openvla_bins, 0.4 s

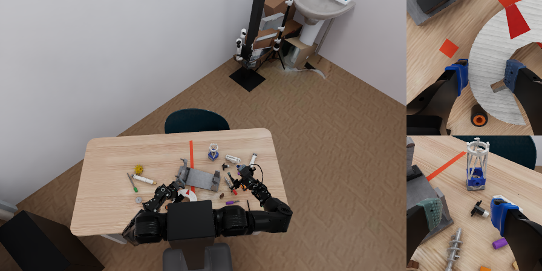R 158 182 1256, -56 -43 71, 78 -55 28, 54. L -132 323 1305, 26 27 93, 72 58 -37, 39. Camera 1334, -1 -51 -86

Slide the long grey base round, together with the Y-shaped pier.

110 127 134 107 179 142 136 92 123 111 122 96 83 0
